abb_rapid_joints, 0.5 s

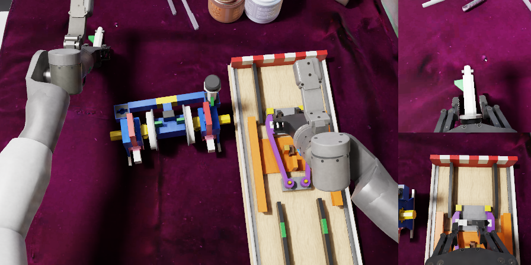R joints 40 46 -57 -106 99 41 -55, 503 -146 127, 60 13 -79, 21 -98 0, 29. L joints -52 21 46 -41 -57 41 12, 677 283 28, 61 0 -79, 0 -100 0, 34. Camera 126 13 1113, 32 2 -95, 6 -100 0
T_ROB_R: MoveAbsJ [40.4,46.1,-57.0,-106.1,99.0,40.8,-55.2], vmax, fine, tool0;
T_ROB_R: g_MoveTo 29.4;
T_ROB_L: MoveAbsJ [-52.1,20.9,45.8,-40.6,-57.1,41.0,11.5], vmax, fine, tool0;
T_ROB_L: g_MoveTo 33.7;

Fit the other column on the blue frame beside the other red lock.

T_ROB_R: g_MoveTo 30.0;
T_ROB_L: MoveAbsJ [-53.8,18.9,47.2,-35.4,-56.0,38.9,9.1], vmax, fine, tool0;
T_ROB_L: g_MoveTo 34.4;
